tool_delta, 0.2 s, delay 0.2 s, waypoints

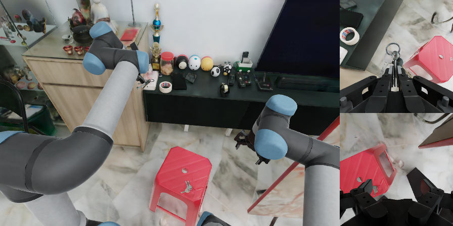R 344 633 364, 0 100 -1, 66 -1 -75, 85. L -125 517 707, 44 88 17, 34 1 -94, 6. Camera 963, 2 73 68, 100 -3 0

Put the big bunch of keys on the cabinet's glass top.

R500500500 L500426444519500465494
